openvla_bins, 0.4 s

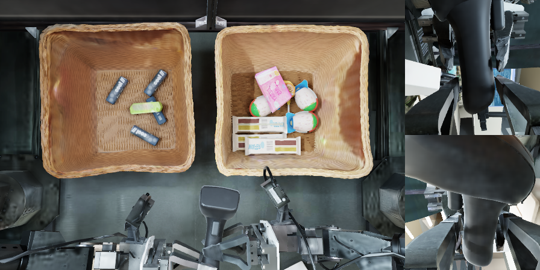R 10 195 552, -100 1 1, 1 5 100, 38. L 12 227 550, 100 2 2, 2 -4 -100, 37. Camera 801, 0 -5 -100

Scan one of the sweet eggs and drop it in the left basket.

128 127 128 128 128 130 255 128 128 128 128 128 128 0
